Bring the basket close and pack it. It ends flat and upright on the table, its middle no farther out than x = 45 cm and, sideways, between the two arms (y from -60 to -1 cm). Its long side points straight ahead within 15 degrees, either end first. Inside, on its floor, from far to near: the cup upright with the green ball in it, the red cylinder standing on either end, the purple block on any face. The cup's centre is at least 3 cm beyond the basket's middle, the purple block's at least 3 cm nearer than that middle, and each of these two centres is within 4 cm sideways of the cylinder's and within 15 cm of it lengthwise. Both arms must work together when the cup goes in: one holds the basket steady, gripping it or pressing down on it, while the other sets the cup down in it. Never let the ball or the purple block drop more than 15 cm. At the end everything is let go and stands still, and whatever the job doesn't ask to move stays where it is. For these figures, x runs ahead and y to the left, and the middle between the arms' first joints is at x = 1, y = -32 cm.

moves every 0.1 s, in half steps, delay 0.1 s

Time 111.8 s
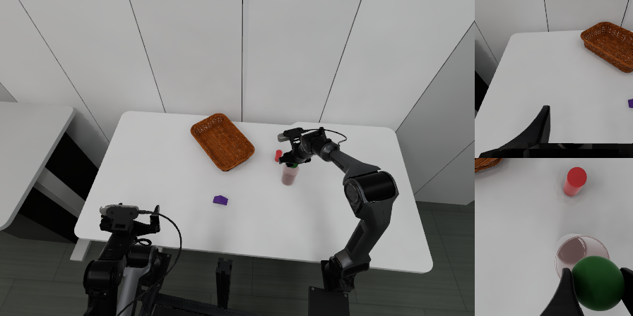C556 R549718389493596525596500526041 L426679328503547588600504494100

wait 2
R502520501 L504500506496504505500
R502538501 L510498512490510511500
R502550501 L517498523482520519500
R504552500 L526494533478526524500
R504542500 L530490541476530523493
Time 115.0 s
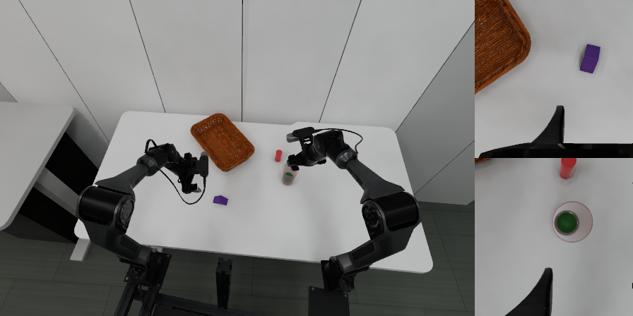C556 R554704377493597525597500526070 L462714367532594508504507400071

L542556507490528498500
L535544504492522499500
L528536504494518498500
L525530501496514499500
L522528499496512499500
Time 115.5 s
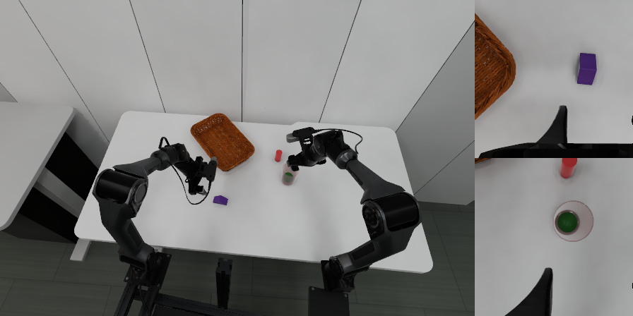C556 R554704377493597525597500526070 L467723367533594498488502401067

L520526499496510499500
L517522500496510499500
L517520500496508499500
L517520500496508499500
L517520500494508498500
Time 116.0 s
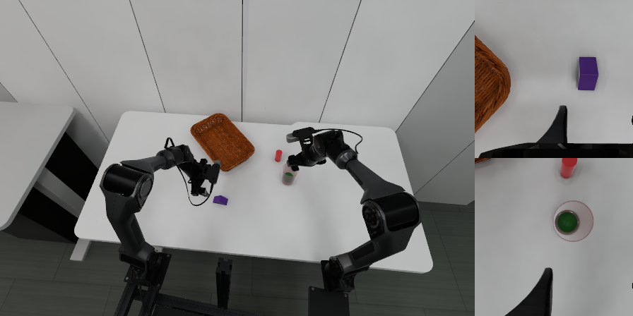C556 R554704377493597525597500526070 L469728367532595495482501402067

L515516499497506497500
L513510499
L511506498
L510506497
L508506496
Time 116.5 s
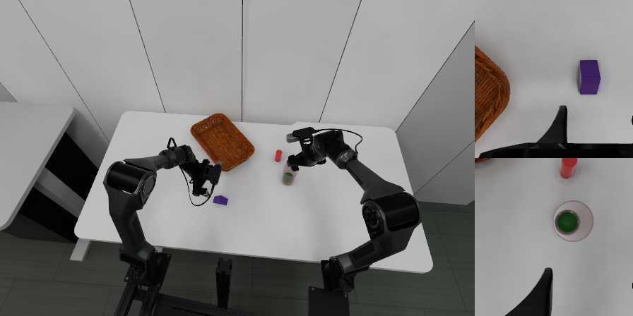C556 R554704377493597525597500526070 L471729368533594494479502402067

L508506496
L505504498
L504502500
hold
hold
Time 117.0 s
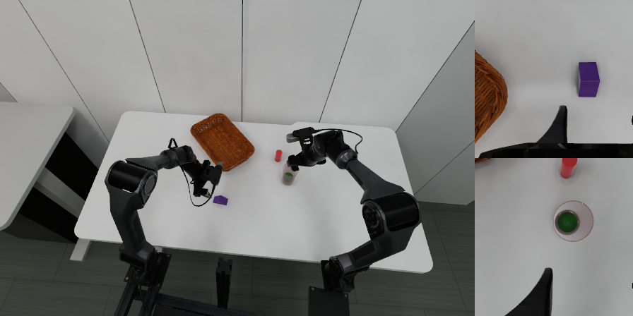C556 R554704377493597525597500526070 L471730367533594493479500402067

hold
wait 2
L508520495
L517538489
L524562486
L526578482
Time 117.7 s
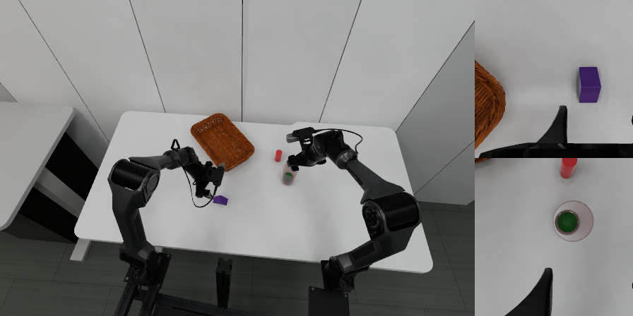C556 R554704377493597525597500526070 L474733367534594492478500402067

L521576482
L518570485
L515564488
L510552491
L505540491
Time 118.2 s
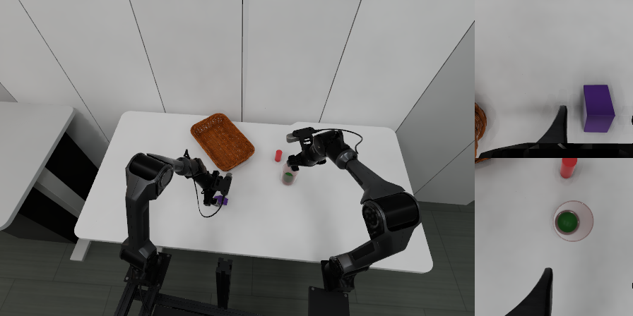C556 R554704377493597525597500526070 L479747365534594493478501402067

L501524492
L496514492
L495506492
L494504493
L495504492497500501460
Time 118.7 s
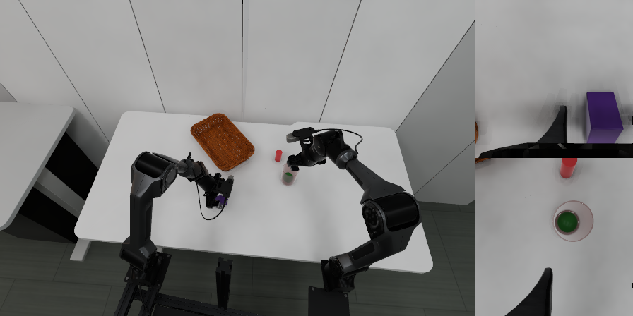C556 R554704377493597525597500526070 L480751365534594494479501402067

L495504492497500501460
L494504493497500501465
L496504494497500501485
L495504496499500502489
L495502496499500502489
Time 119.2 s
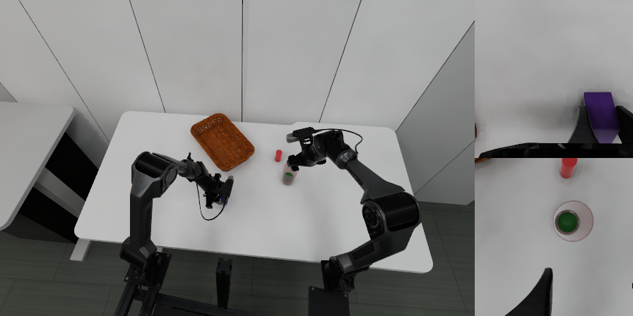C556 R554704377493597525597500526070 L480751365534594493479501402029

L495502496499500502489
L495486496
L497470497
L499440497
L504410501
L505400504
L506402507
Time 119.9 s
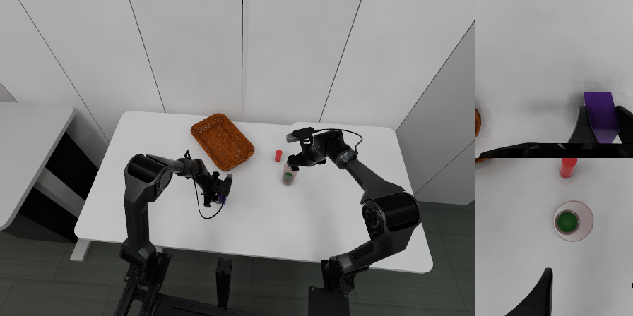C556 R554704377493597525597500526070 L479743363532594492478499402029

L508430512
L508456514
L508474514
L508480514
L510480514
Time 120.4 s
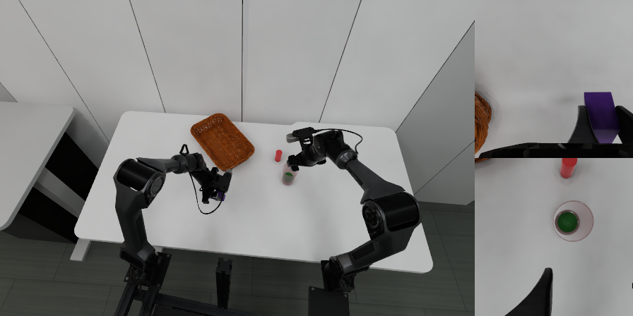C556 R554704377493597525597500526070 L478735362532594490478497402029

L510480514
L508482514
L505490508
L503496503
hold
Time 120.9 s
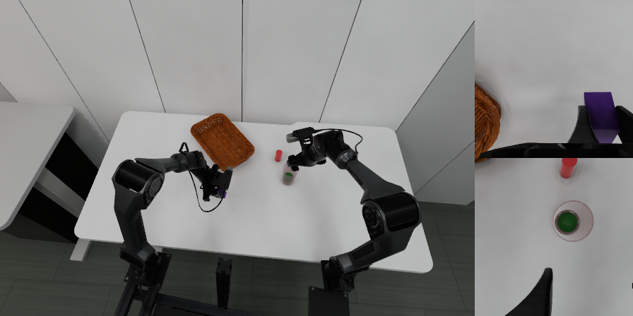C556 R554704377493597525597500526070 L480733364533594493478500402029

hold
hold
R497520508504500500512 L506498525500492500490
R496540516508500501512 L512494549500484500490
R494556523512500502524 L514494571498476499490
R493562530514502503518 L514500578496474500490
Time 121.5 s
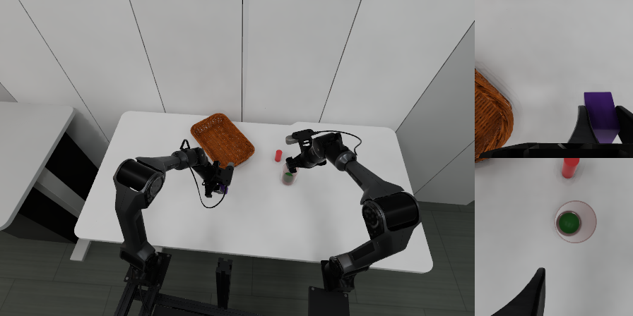C556 R553707377492596527596500526086 L482731369534594495483502402029

R497564531514502503509 L512502583496472500490
R499544525510502502500 L506506558497478501490
R502524518506502500500 L506506558497478501490
R504510512 L509506567497476501490
R505506510 L512504583497472501490
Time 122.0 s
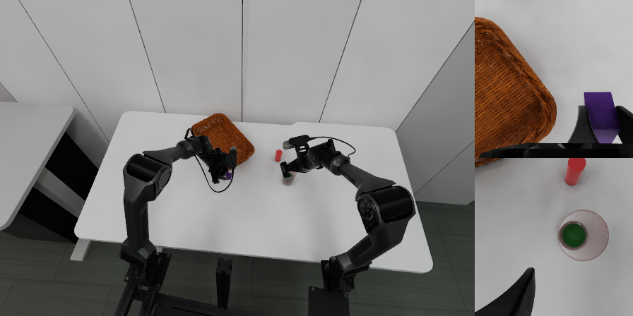C556 R551716380490594532597501526099 L485730383535594501499501400029

R505506508 L507506562497478501490
R506506507 L507506562496478500490
R504504506 L509506567496476500490
R502502505 L510502583497472501490
L505504562497478501490
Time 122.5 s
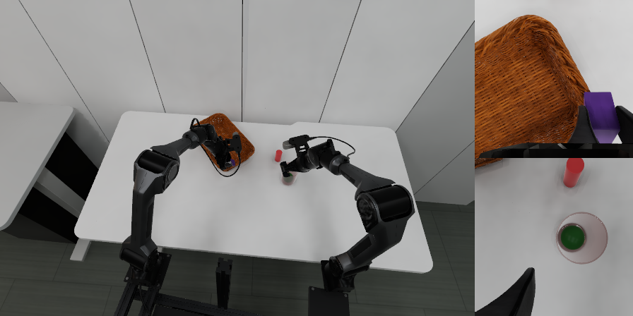C556 R552716381491594533597500526099 L489729398535594506515501401029

L505516562497478501490
L507528567497476501490
L511536581497472501490
L505530555497480501490
L498550533497486501490
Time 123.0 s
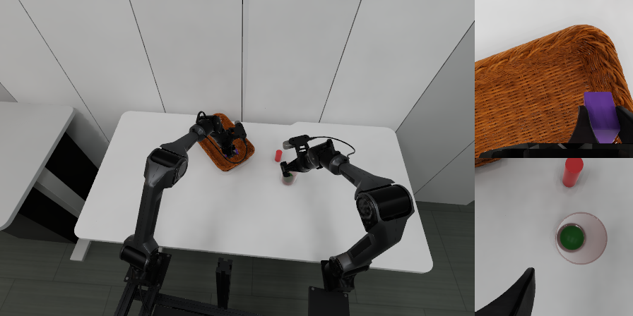C556 R552717381491594533597500526099 L492731413533594511530501405029

L497572520498492499490
L498572518498494499490
L498566516
L499554515
L501542513
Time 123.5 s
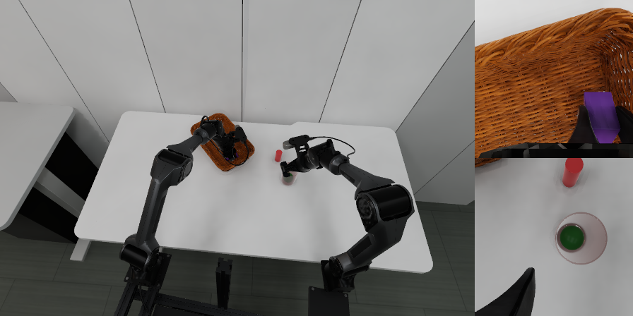C556 R552717381491594533597500526099 L492743415531595509534498406029

L500536511
L499528508
L498524506
L498518506503498499524
L497516503503498499524
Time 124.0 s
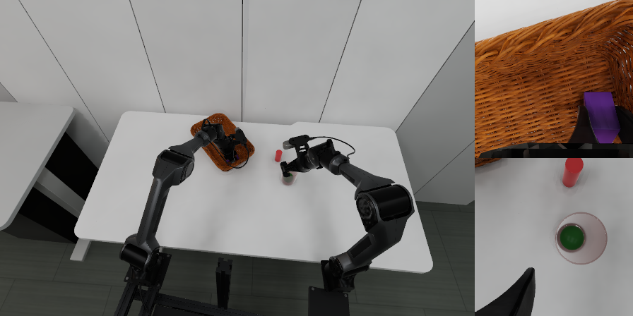C556 R552717381491594533597500526099 L492747416532594511535499406032

L497514503500498500516
L496514500
L498514499
L498512499
L497510501
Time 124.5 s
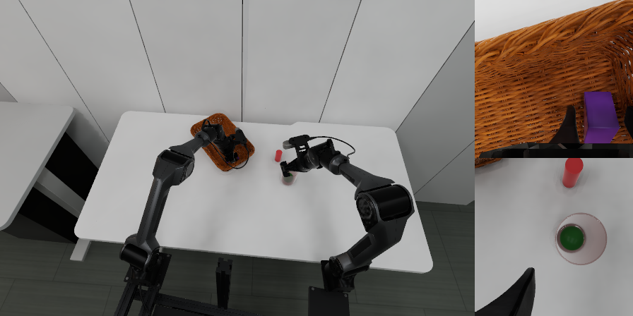C556 R552717381491594533597500526099 L492748416532594511535499406051

L490486498
L484462496
L480436486502498501500
L479416477503496503500
L481414472504496506500
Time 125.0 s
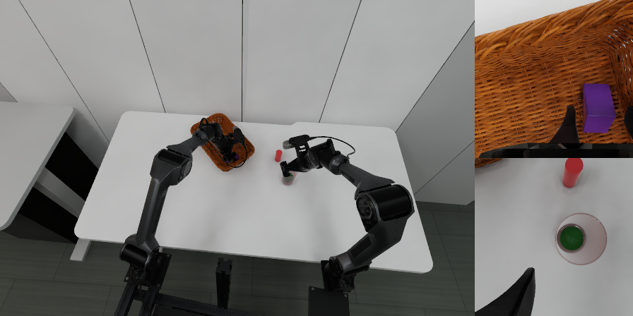C556 R552717381491594533597500526099 L490743416532594512536500407051

L491426454506488513500
L502440437508482520500
L509456440508482520500
L519464443512482519500
L516470451513482517500
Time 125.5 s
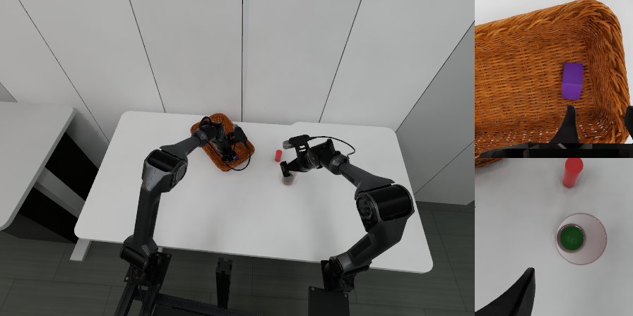C556 R552717381491594533597500526099 L489731406520596518544508410051

L514474456513482517500
L512478466510486512500
L510482472509488510500
L505484474507490509500
L505486476505490508500
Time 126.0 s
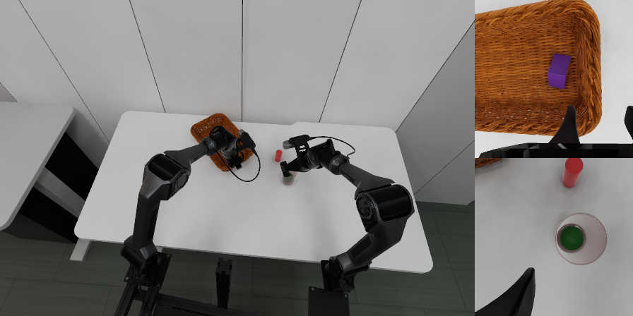C556 R552717381491594533597500526099 L492727399509596526551518416051

L502486477505492508500
L501486479504492508500
L501486479504494508500
L501486481504494508500
L500488483504496508500
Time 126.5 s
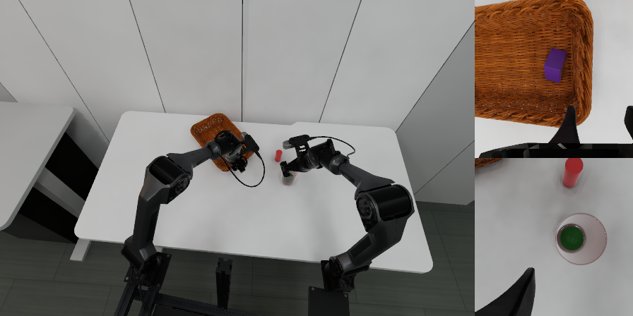C556 R552717381491594533597500526099 L493726395503596529555523419051

L498490489502498505500
L498492493
L498492495
L498492495
L497492497
L497492497
L497494497
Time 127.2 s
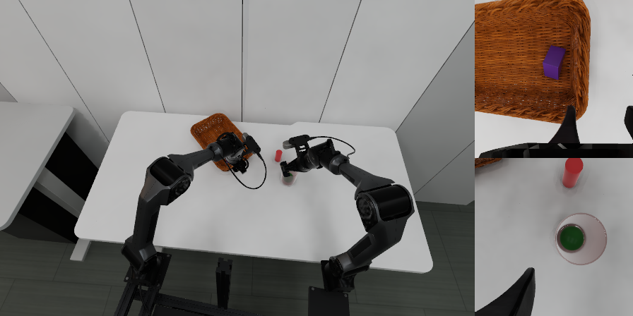C556 R552717381491594533597500526099 L493725394501595530555525420051

L499498497
hold
hold
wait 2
R499522508 L499518508
R496542516 L501538515
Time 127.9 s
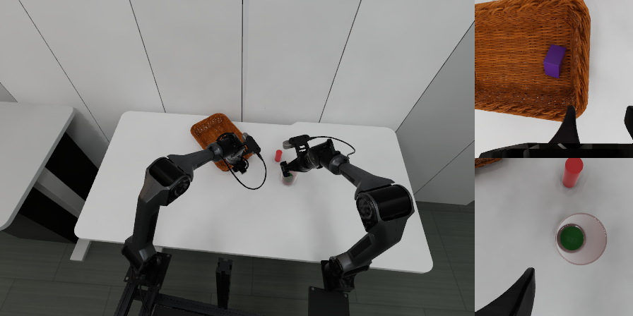C556 R552717381491594533597500526099 L493724394500595530555525420051

R493564525 L502560524
R492576527 L503578533
R493578525 L502576535
R495572524 L503568537
R494568521 L505558538
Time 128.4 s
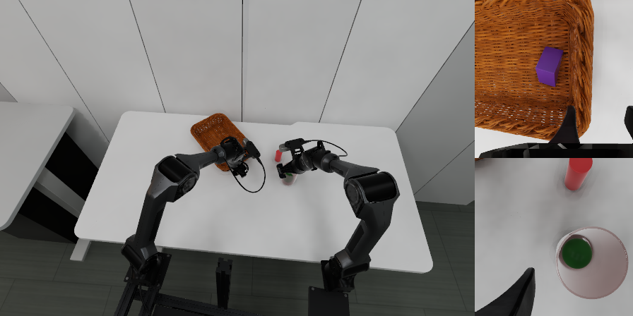C556 R550730386491594533597500525099 L493736396499596529554525419051

R496552516 L507544534504498495500
R497536514 L507534528
R498516512 L505518521
R499506508 L506508517
R499500504 L505504517
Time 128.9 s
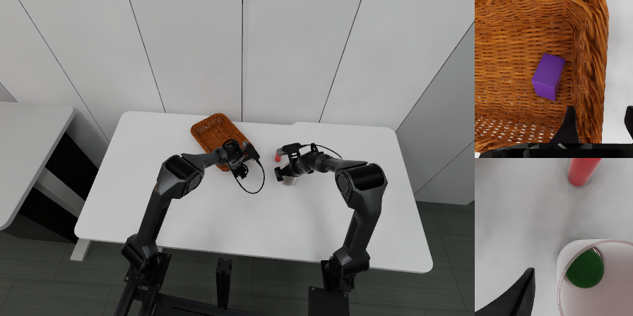C556 R550739389492594532597500525099 L493744399499596529554525420051

L505502515
R499498502502500501460 L503504514503500497460
R499498502502500501460 L503504514503500499460
R500500500502500501468 L502502511503500499463
R500500500500500500487 L502502507503500499482
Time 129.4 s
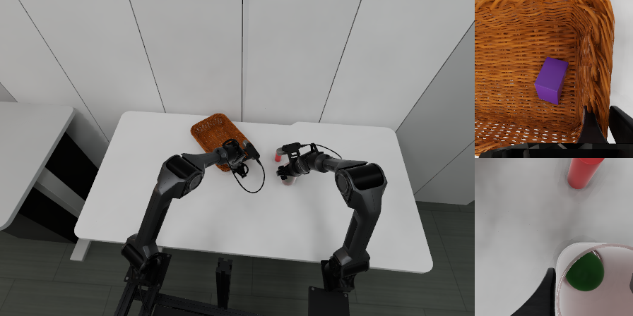C556 R549739389491594533597500525065 L493744400500595530555525420013

R501500498500500500488 L502502501500500500493
R501500498500500500488 L503502499500500500493
R501500498500500500488 L502502501500500500493
R501488498 L500480494500502500493
R501474498 L500456489500504500493
R501462498 L496454460500514500493
R501454498 L493454433500524500493
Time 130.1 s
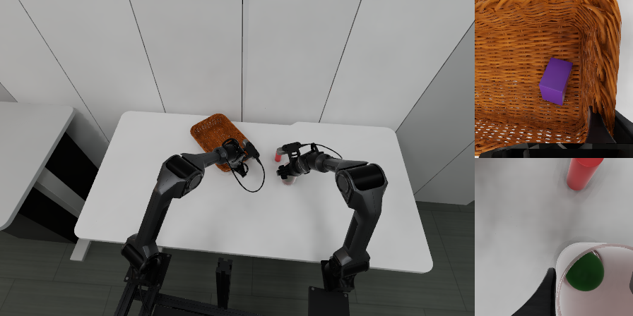C556 R550738389492594533597500525065 L493743400500595530555525420008

R500454500 L497460420502530501493
R499454502 L504468414503534499493
R499454502 L504472414503536497493
R497454501 L502476413505536498493
R496452500 L502480413505536498493
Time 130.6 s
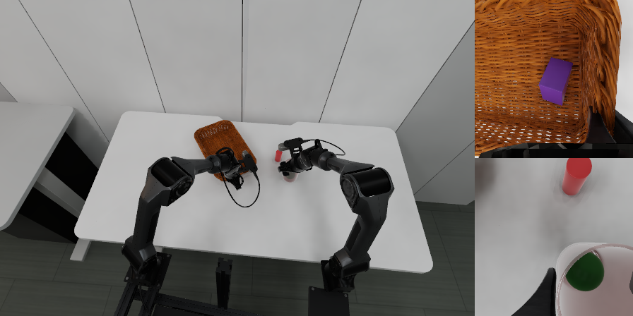C556 R550731389492594533597499525065 L491739383504596527539524411008

R496450500 L502482413505536498493
R492450499 L502484413505536498493
R480452501 L502486413505536498493
R469454503 L500488413503536497493
R460454504 L500490413503536497493
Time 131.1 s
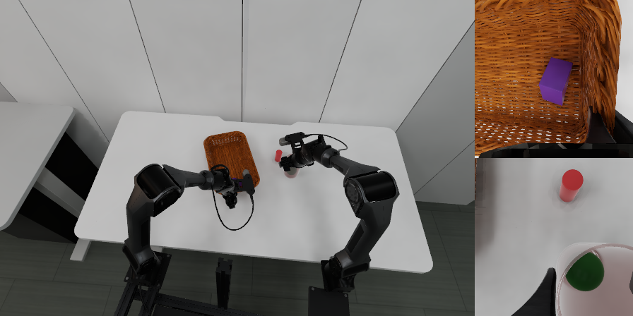C556 R550723390493594533597499524065 L490738365511596526518524405008

R470464502 L502490441503526497493
R453472506 L502496441503526497493
R433478509 L503500435503526497493
R439484509 L501500445503522497493
R433492509 L501508462503516497493
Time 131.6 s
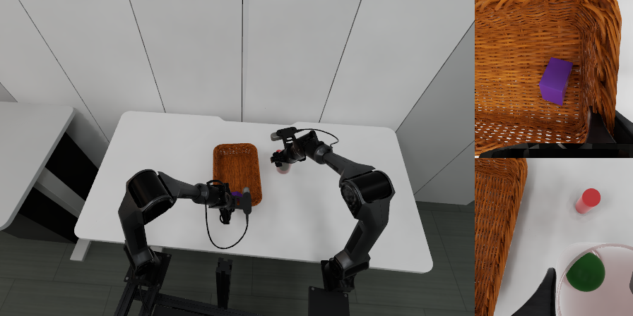C556 R541718392491594534597500525065 L489740351515596524500524403008

R428496510 L501514479503510497493
R438496507 L503512486501506496493
R433494509498498499490 L502514490
R427494512 L499514491
R439494509 L498512493
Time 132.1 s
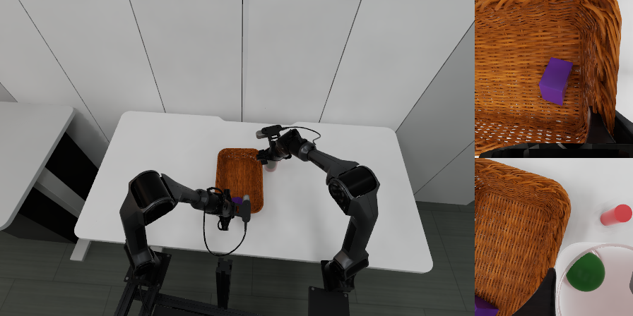C556 R528718394491594533597500525065 L490743348519595524496525403008

R433494507 L496508494
R428494510 L498506495
R440492508 L496504494
R440492506 L496504492
R447492504500498500490 L495504492
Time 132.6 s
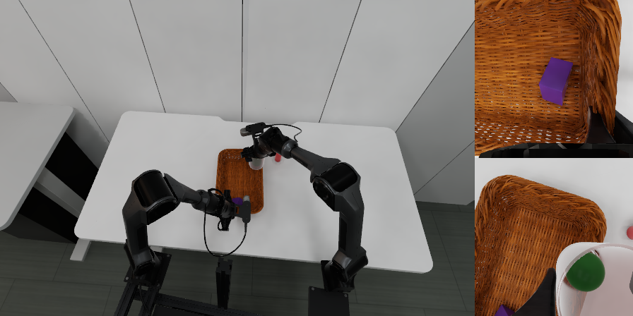C556 R514718397491594533597500526065 L490744348519595525496526404008

R449494507 L495504492
R454494502 L495504492
R463494501 L495504492
R470494502 L495504492
R474494501 L495504492
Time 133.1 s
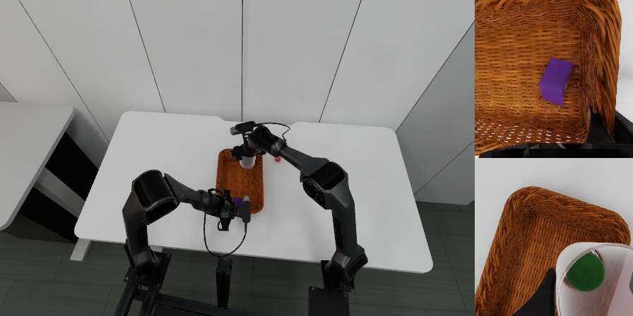C556 R506718399490594533597501526065 L490744348519595525495526404008

R477494500 L496504494
R477492498 L496502494
R477492498 L495502496
R477492498 L497502497
R484494498 L497502497
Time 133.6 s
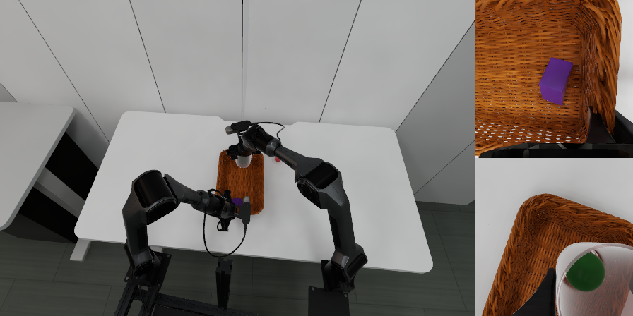C556 R502718399491594533597500526065 L490744347519595525493526404008

R491494497 L496502499
R495494496
R495492496
R495492496
R495492496
R495494496
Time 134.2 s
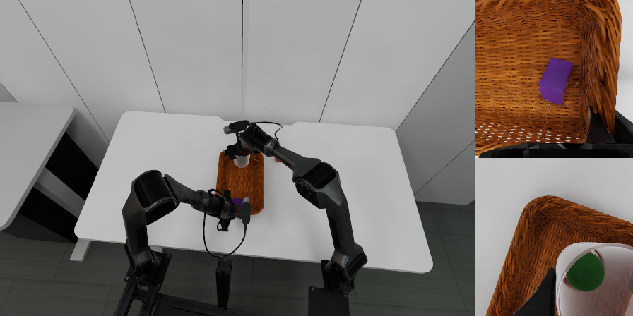C556 R500718399491594533597500526065 L490744347519595525494526404008

R497496497
hold
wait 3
R497520508
R494542515
R494570517
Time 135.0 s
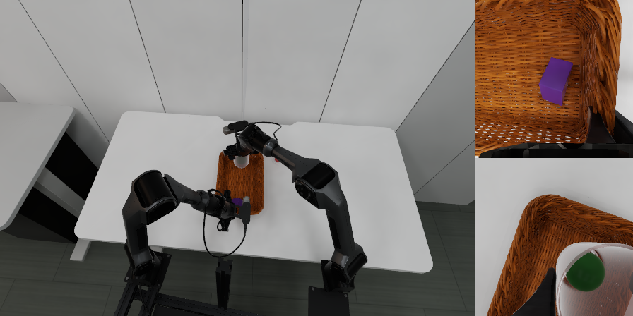C556 R500718399491594533596500526065 L490744347519595525494526404008

R494586517
R500566513
R505558508
R506548507
R506542507
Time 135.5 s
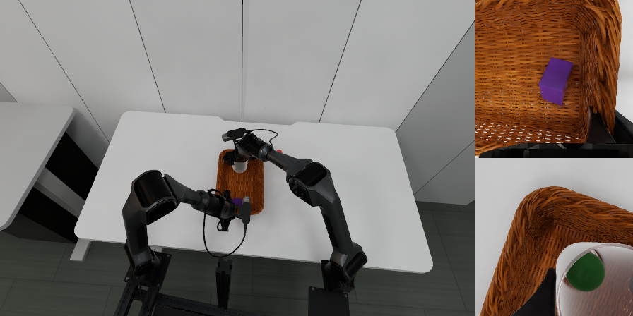C556 R498731401491594533596499527065 L490744347519595525494526404008

R505538504
R508530503
R508524503
R508518503500500500528
R508514503500500500528
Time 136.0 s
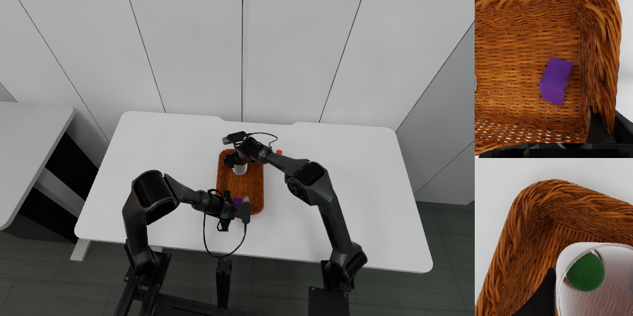C556 R498735401491594533596500527069 L490744347519595525494526404008

R506512502500502500520
R508512501
R508512501
R506514500
R506512500
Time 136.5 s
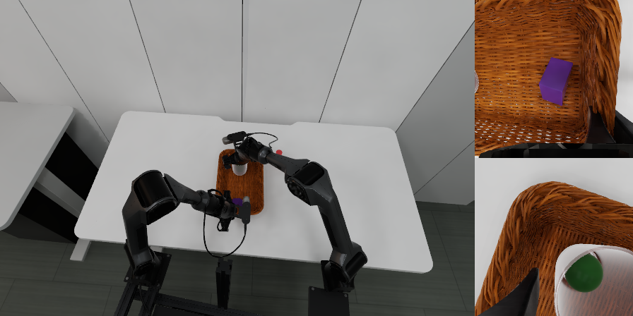C556 R498736401491594534596500526092 L490744347519595525494526404008

R507488492
R508464484
R518436479
R525414477498500499500
R528416476
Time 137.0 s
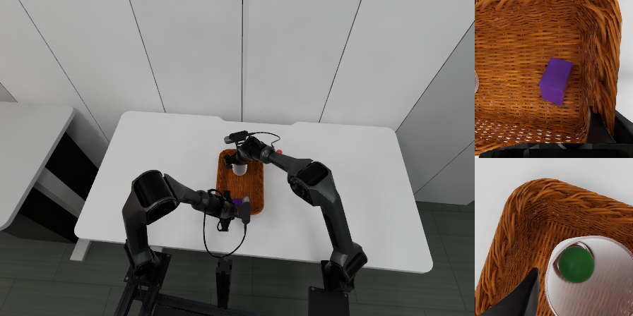C556 R501731400492594534597499526092 L490744347519595524494526404008

R549442488494498500492
R570468500492498499492
R583484511492500497500
R587492517492500497493
R585494518494498498493
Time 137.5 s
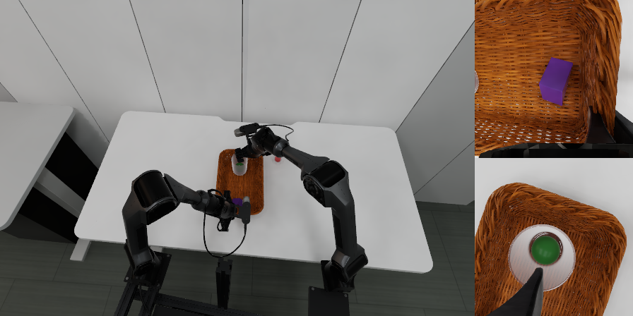C556 R512723401492594532597499526083 L490744347519595524494526404008

R582496520494498500500
R580496521494498500493 L500500500500500500535
R578494525496498500493 L500500500500500500535
R579494523496498500500 L500500500502500501525
R579494523496498500494 L506474502503502499506
